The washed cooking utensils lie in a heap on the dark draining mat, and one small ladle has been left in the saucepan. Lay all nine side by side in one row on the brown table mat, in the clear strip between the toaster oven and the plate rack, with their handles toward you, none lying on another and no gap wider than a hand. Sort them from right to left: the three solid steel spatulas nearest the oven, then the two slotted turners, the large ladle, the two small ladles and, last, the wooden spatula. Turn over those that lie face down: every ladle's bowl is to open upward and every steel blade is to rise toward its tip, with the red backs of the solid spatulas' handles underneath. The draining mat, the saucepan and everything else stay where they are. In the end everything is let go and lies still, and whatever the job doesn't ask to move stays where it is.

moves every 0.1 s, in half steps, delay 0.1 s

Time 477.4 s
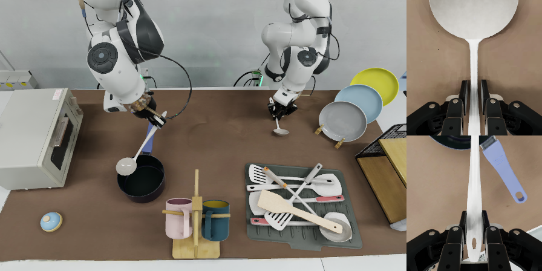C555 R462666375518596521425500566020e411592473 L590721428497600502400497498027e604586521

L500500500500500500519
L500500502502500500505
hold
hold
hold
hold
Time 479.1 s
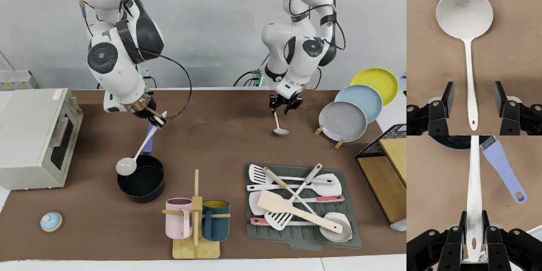C555 R462666375518596521425500566020e411592473 L588706425496600503400496506052e604586527

L505458366500572482500
L502484340505582478500
L498504318507590476500
L495516308509592474500
L493520302509594474500
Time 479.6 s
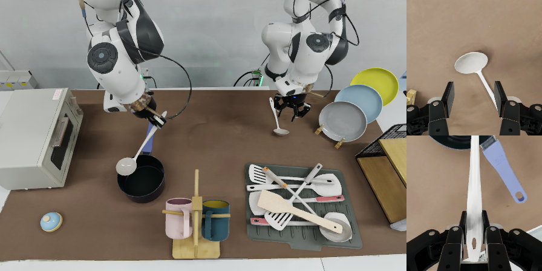C555 R462666375518596521425500566020e411592473 L587693403504600499414504552052e603586515

L493516302509594474500
L495510302507594474500
L495506304505594474500
L495504304503594474500
L495504306503594474500
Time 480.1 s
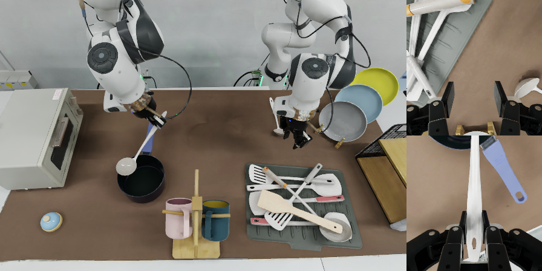C555 R462666375518596521425500566020e411592473 L585691371514599495462510592052e600591486

L493504304501592474500
L491506304501592474500
L493518306501584476500
L496528310501576478500
L506556322500552482500
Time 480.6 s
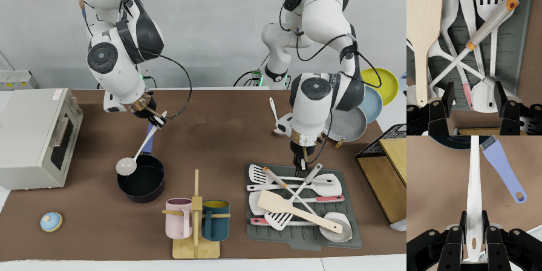C555 R462666375518596521425500566020e411592473 L583687337518597484527511596052e597605463

L512578334498532486500
L513582366498514490500
L511576392498506490500
L508554426496502492500
L505532450496502490500
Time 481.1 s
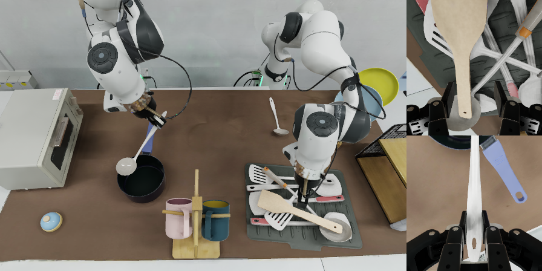C555 R462666375518596521425500566020e411592473 L584696318518597483539509592052e596622448

L503520470496502490500
L502514480496502490500
L502516484496502490500
L502522484498502490500
L500524486498500492500
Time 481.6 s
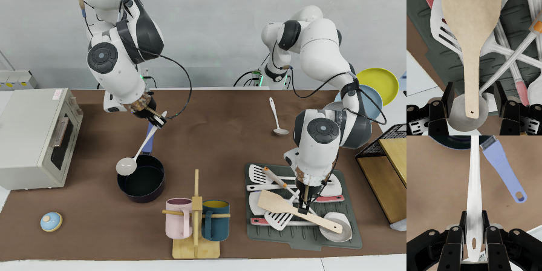C555 R462666375518596521425500566020e411592473 L585697315519596482541509591052e596627444

L498520488
L498512492
L498502494
L500494498
L502492500
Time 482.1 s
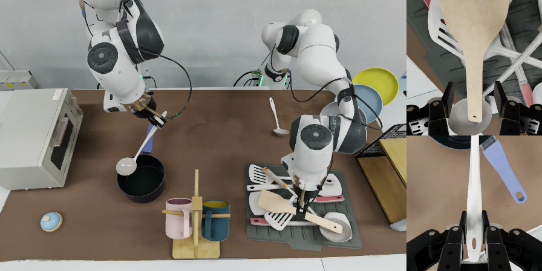C555 R462666375518596521425500566020e411592473 L584700313521596481541508591052e595630443

L502494502
L502498504
L502500504
L502500506
L502500506
L502500506
L502500506
L506512502
L508522500
L512540494
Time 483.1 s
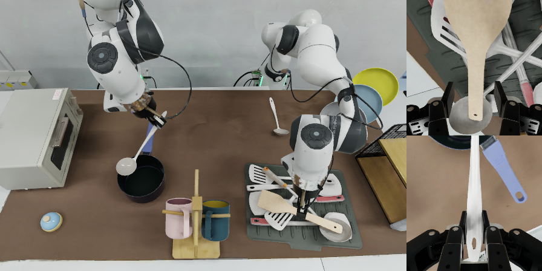C555 R462666375518596521425500566020e411592473 L585700313522596481540509591052e595630443

L514554488
L512556484
L510552482
L508538482
L506526484
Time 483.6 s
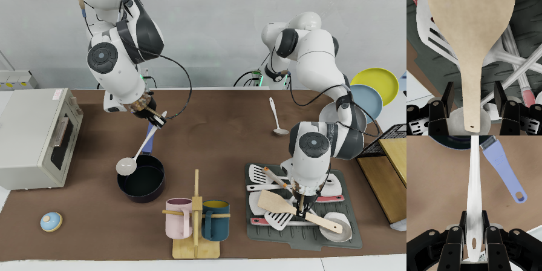C555 R462666375518596521425500566020e411592473 L587707312523596483540507591052e595633441

L504514486
L504508486
L504506486
L504506486
L504506486
L504506486
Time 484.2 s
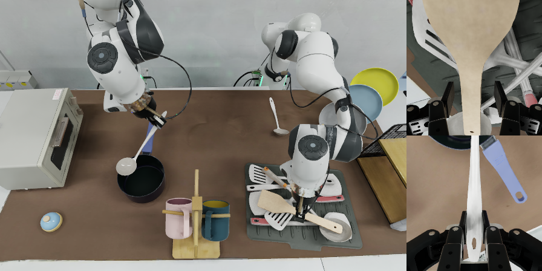C555 R462666375518596521425500566020e411592473 L587709312523596483540507591052e595634441

L502506490
L500506492
L498504496
L496500498
L496498498
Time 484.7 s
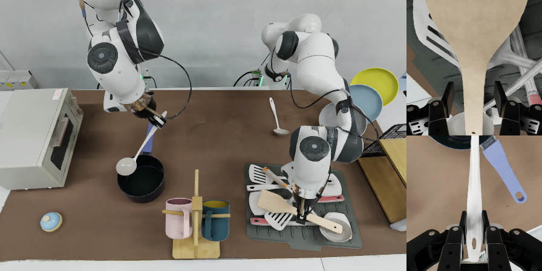C555 R462666375518596521425500566020e411592473 L588710311522596481540509591052e596634441

L496496500
L498496500
L498498500
hold
hold
hold
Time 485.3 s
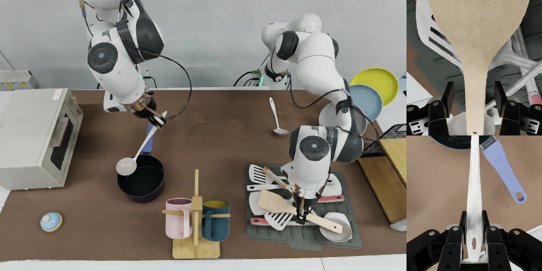C555 R462666375518596521425500566020e411592473 L587710311522596481540509591052e596634441

hold
L500500500500500500460
L500500500500500500460
L500500500500500500460
L500500500500500500464
L500500500500500500473
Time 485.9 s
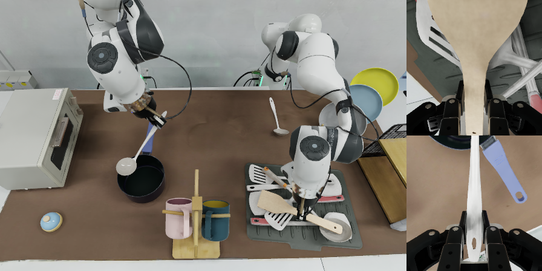C555 R462666375518596521425500566020e411592473 L587710311522596481540509591026e596634441

L500500500500500500473
L500500500500500500473
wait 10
L500492500
L500482500
L502450510
L502422520
L503412538
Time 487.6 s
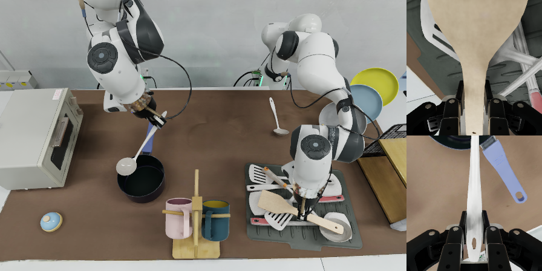C555 R462666375518596521425500566020e411592473 L587706310521596480540510591026e596633441

L505410556
L505436554
L507466550506502498490
L505490542506502498490
L505502532
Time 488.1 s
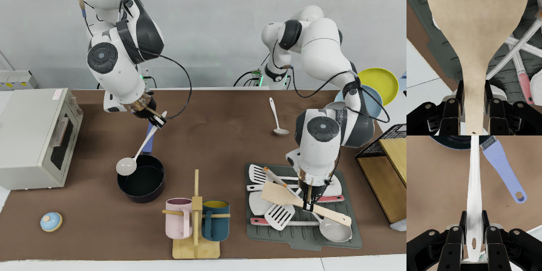C555 R462666375518596521425500566020e411592473 L587694313522595479540511591026e596626445

L503504526
L503500524
L503498522
L502500518
L502506514
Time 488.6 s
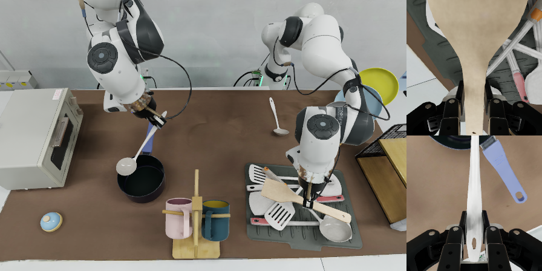C555 R462666375518596521425500566020e411592473 L588694315522596480540509591026e597624446

L500510508
L500512502
L498508498
L498504496
L498500494
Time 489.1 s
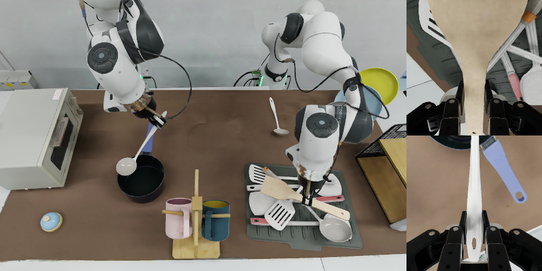C555 R462666375518596521425500566020e411592473 L588695318522596481540508591026e597622447

L498500494
L498500494
L498500494
L498500494
L498500494
L498500494
L498500494
L498502496
L498502496
L498504498
L498504498
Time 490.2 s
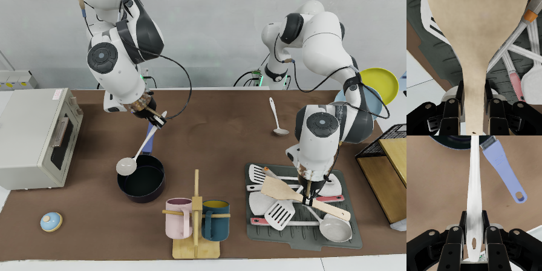C555 R462666375518596521425500566020e411592473 L588694317522596481540509591026e597622447

hold
hold
hold
hold
L498498504
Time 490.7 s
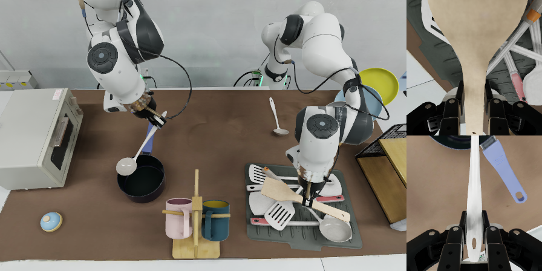C555 R462666375518596521425500566020e411592473 L588695316522596481541509591026e597623447

L498498504
L498500504
R516504510498496502490 L502500520500492500490
R530506521496494502490 L505502536500482500490
R569514550490484504490 L516504584498458500490
R600522574484478508490 L527506631498438498490
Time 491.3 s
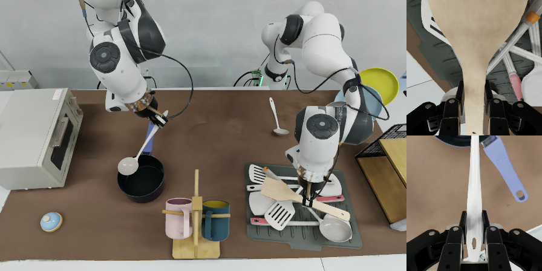C555 R465666376518596521423500564020e411592474 L588695317522596482537509593026e597621448

R626530595480470510490 L538502673498422496490
R634534607476468513490 L547496699496414494490
R634538607476470513490 L553496713496410492490
R632540603474472511490 L555498721494408492490
R628544599474472511490 L555504723494406494490
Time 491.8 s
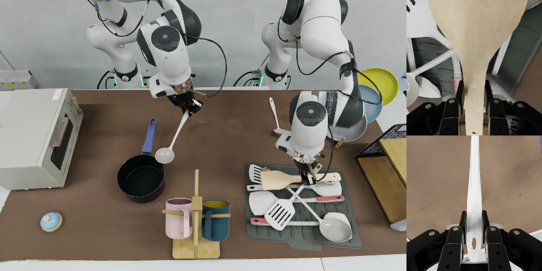C555 R490671395511598515412503547020e415589482 L592697342530595495489509599026e597607460

R628546593474472509490 L555506723494406494490
R628548591474472507490 L553508723496406496490
R632548589474472505490 L551508721494406496490
R634554587474472505490 L547508717494406496490
R640558585476472505490 L545510717494408494490
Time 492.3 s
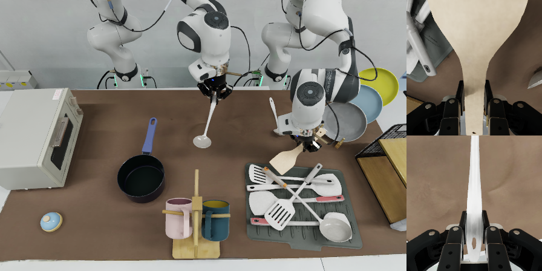C555 R515679416504600502404504526020e421589488 L600698376531594512436511576026e599594479

R648568582476472503490 L543510717494408494490
R654574580478472501490 L543510715492408494490
R658576578478472499490 L543514709492410496490
R664576576480472498490 L543518705492412496490
R666576574480474498490 L538540675492428496490
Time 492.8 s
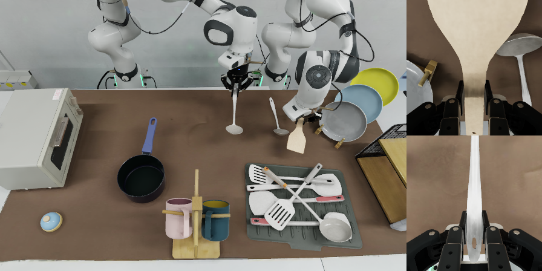C555 R538690435502599488400502505020e430593488 L606700410523593527405515529026e603587499

R666578574480474498490 L531562647492444498490
R647588559484480496490 L520586604492464498490
R627600547488486496490 L512602574494478498490
R596608522492494496490 L507592550496488498490
R572612504496498496490 L505576536496492498490
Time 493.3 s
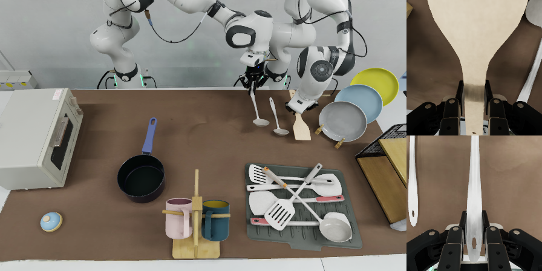C555 R560704451504598479401501488020e445602485 L610711429516594531401516503026e605585511

R552594493496502494490 L507556524498492498490
R542574489496504494490 L510542518498492498490
R536548489496504494490 L510530516498492498490
R534528493496504494490 L510522516498494498490
R532514495496504494490 L510518518498494498490
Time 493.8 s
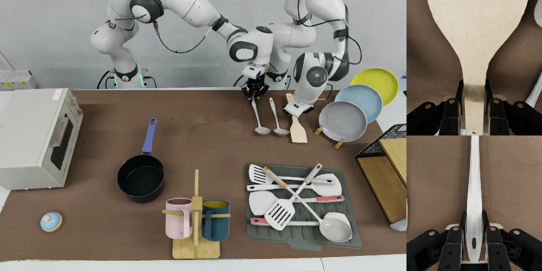C555 R564719452504598479401501487020e452609482 L610717431516594531401516502026e605586508

R532510495494504494490 L510516518498494498490
R530510495494502496490 L510516518498494498490
R530510495496502496490 L510514516498494498490
R530512495496502496490 L508510512
R528512495496504496490 L506502506
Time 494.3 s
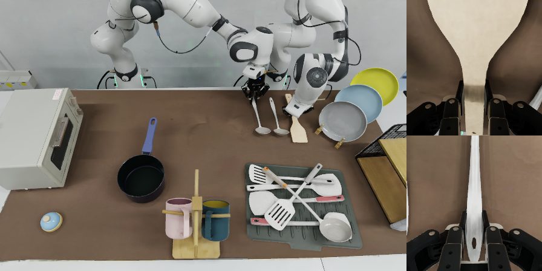C555 R564719452504598479401501486020e453610482 L610720432515594531401516499026e605586508

R526512497496504496490 L504498502
R520512498 L502494500
R512508498 L502494500
R504502498 L502494500
L502494500
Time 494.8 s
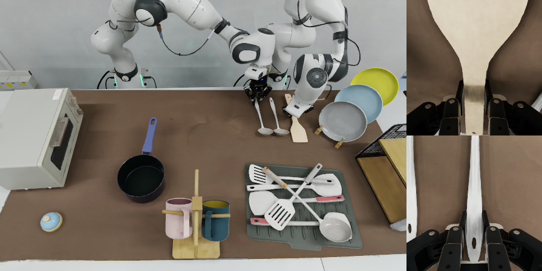C555 R568721451506597477401503488020e455612482 L611720433515594531401516498026e605586508

R496498500 L502494500
R496498500 L502494500
R496498500 L502496502
R496498500
R496498500
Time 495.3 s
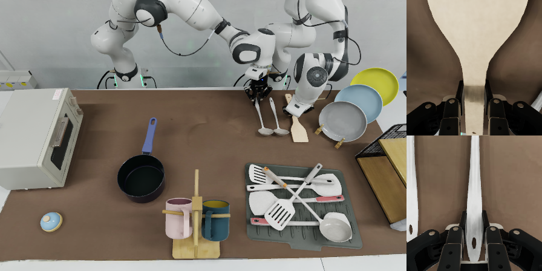C555 R568721451506597477401503488020e455612482 L611720432515594530401516499026e605585509

R496498500
R496498500
R496498502
R496498502
R496498502
R496498502 L500500500500500500522
R496498502 L500500500500500500522
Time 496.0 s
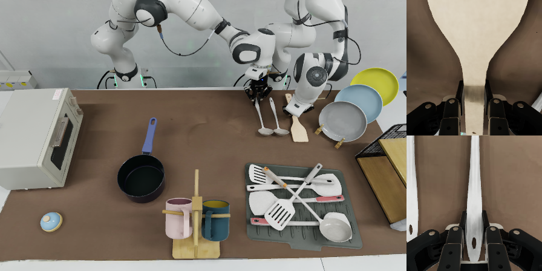C555 R568721451506597477401503488020e455612482 L611720433516594530401517499026e605585509

R496498502 L500500500500500500522
R496498502 L500500500500500500516
R496498502
R496498502
R496498502
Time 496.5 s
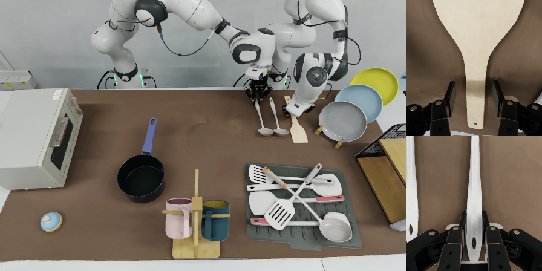C555 R568721451506597477401503488020e455612482 L611720433516594530401517499048e605585509

R496498502
R496498502
R496498500
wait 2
L500496500
L498492500
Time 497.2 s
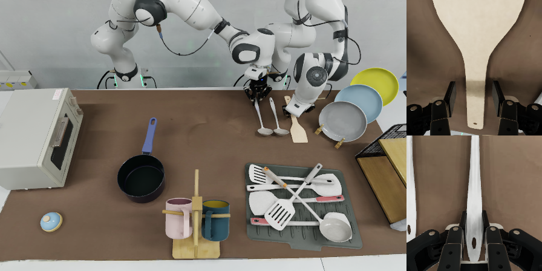C555 R568721451506597477401503488020e455612482 L611720433516594530401517499048e606585510

L498458496
L496424490
L491398466498498500500
L485386442494494502500
L480404406490488506500
L473428377488480508500
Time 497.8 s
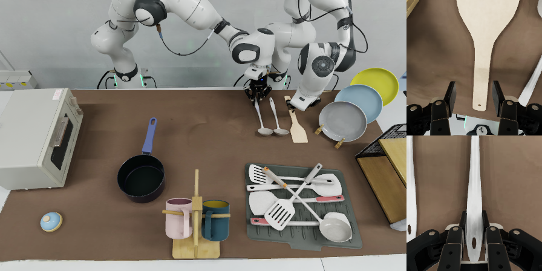C555 R568721451506597477401503488020e455612482 L612706429517594528402518497048e606585515

L466460343488472512500
L462484317490468516500
L463504297490466516500
L465516281490464516500
L469522275488462518500
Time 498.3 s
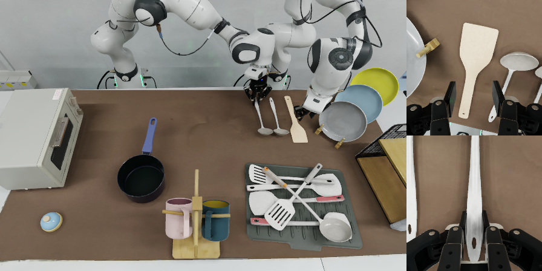C555 R568721451506597477401503488020e455612482 L608693404510598517403514479048e605586505

L471520273488462518500
L473516273486464518500
L473512273484464518500
L471512273484464518500
L471512273484464518500
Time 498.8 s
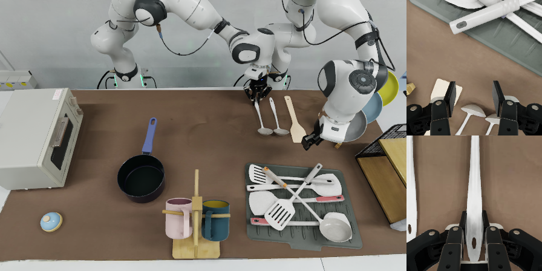C555 R568721451506597477401503488020e455612482 L603691367502600506410504457048e603594479

L471522277484466516500
L471532283486470516500
L472560309492478514500
L474584329496486514500
L477588365500494512500
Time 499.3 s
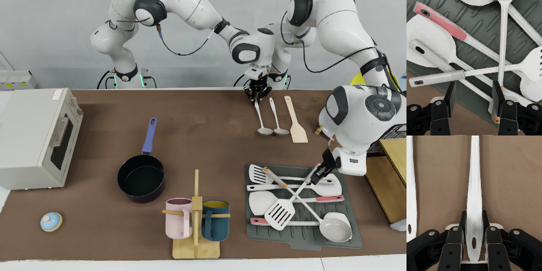C555 R568721451506597477401503488020e455612482 L600691333498600494420495441048e602609457

L480582396502498510500
L484560430502498510500
L487538454500500510500
L489524470500500512500
L490518482502500512500
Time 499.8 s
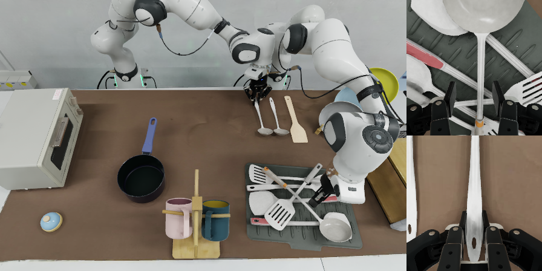C555 R568721451506597477401503488020e455612482 L598700320498600494421495439048e602626444

L490520486502500512500
L490526486502500512500
L492528486500500508500
L494522488
L494512490
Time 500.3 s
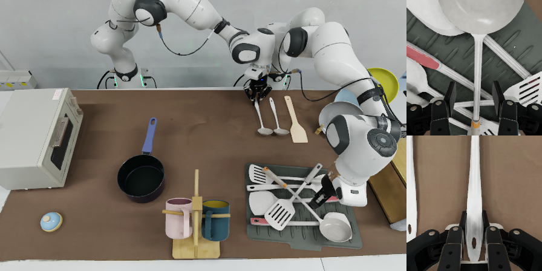C555 R568721451506597477401503488020e455612482 L597702319494600495422492438048e602629443

L496500492
L498492496
L500492500
L500494502
L500498504
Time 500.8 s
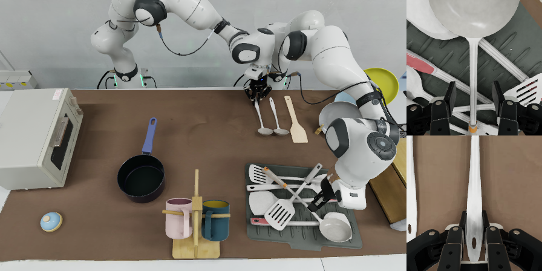C555 R568721451506597477401503488020e455612482 L597703317493600494421491439048e602631442

L500500506
L500500506
L500500506
L500500506
L500500506
L500500506
L500500506
L500498506
L500498504
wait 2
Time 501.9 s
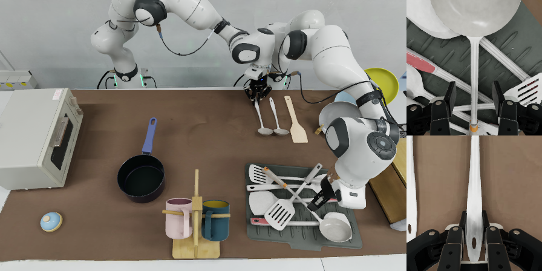C555 R568721451506597477401503488020e455612482 L597703318493600494421491439048e602630442

hold
hold
hold
hold
L500512498500500500492
L500524496500500500492
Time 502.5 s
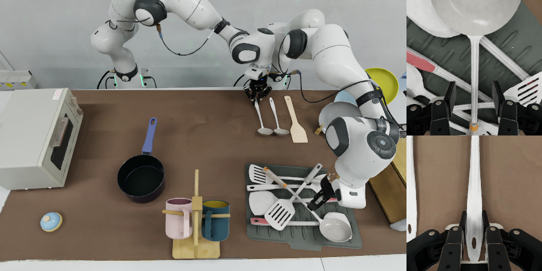C555 R568721451506597477401503488020e455612482 L597703318493600494421491439048e602630442

L498544496500500500492
L496558494
L496560492
L496556490
L498542490
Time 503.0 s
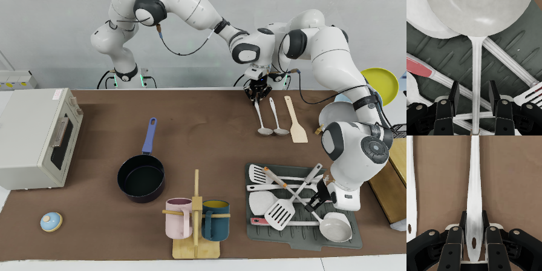C555 R568721451506597477401503488020e455612482 L596710319493600495422491439040e602630442

L498530488
L498518490
L498512490
L498510490
L498510490
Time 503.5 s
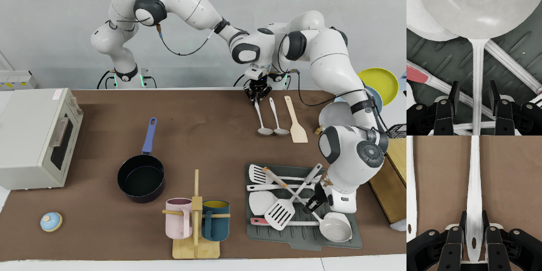C555 R568721451506597477401503488020e455612482 L596713318493600495422491439040e602631441

L498510490
L498508490
L500506490
L500502490
L500498490
L500498492
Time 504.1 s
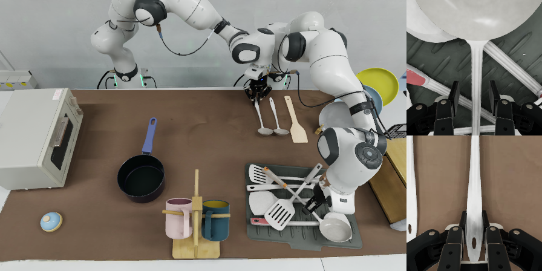C555 R568721451506597477401503488020e455612482 L596715318493600494421491439040e602632441

L502498496
hold
L502498504
L502498506
L502498506
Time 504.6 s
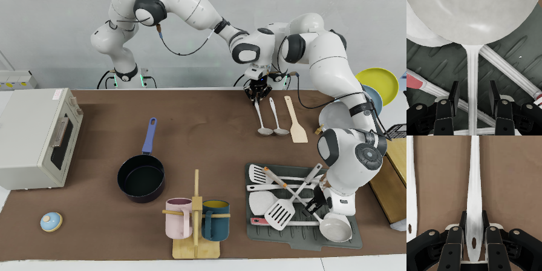C555 R568721451506597477401503488020e455612482 L596714317493600494421490439040e602634440

L502498504
L502498504
hold
hold
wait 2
L500500502502500500460
